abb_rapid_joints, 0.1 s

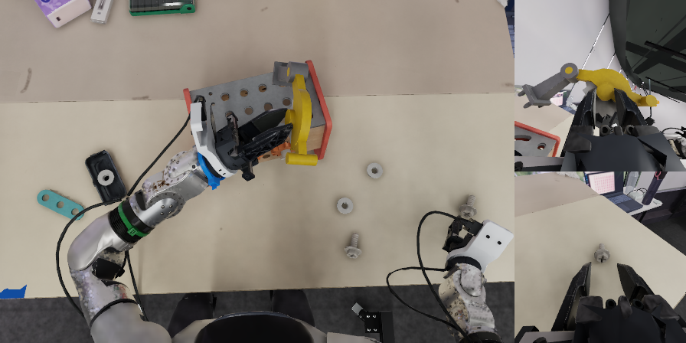R joints 44 -76 -10 -8 89 -10 -21, 204 -423 47, 72 -44 -53, -52 -85 0, 38. L joints -57 41 -40 -13 -98 -4 -15, 311 -50 326, 31 -82 48, -90 -8 43, 26. Camera 103 -6 847, 26 -1 -97, -2 -100 1
T_ROB_R: MoveAbsJ [44.3,-76.3,-9.5,-8.4,89.3,-9.9,-20.6], vmax, fine, tool0;
T_ROB_R: g_MoveTo 38.2;
T_ROB_L: MoveAbsJ [-56.8,40.8,-40.3,-12.8,-98.1,-3.5,-15.3], vmax, fine, tool0;
T_ROB_L: g_MoveTo 25.7;

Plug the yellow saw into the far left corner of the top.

T_ROB_R: g_MoveTo 39.0;
T_ROB_L: MoveAbsJ [-49.9,42.9,-34.4,-16.4,-103.7,-5.0,-10.9], vmax, fine, tool0;
T_ROB_L: g_MoveTo 0.0;
